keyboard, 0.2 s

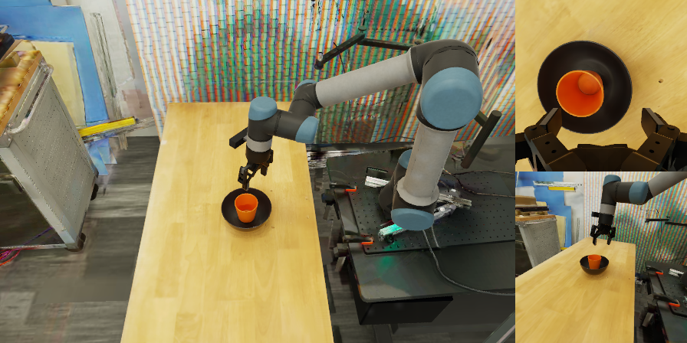R -7 972 798, -8 99 -9, 63 12 77, 85. Camera 1140, 0 76 65, 100 0 0

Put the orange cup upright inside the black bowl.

esc
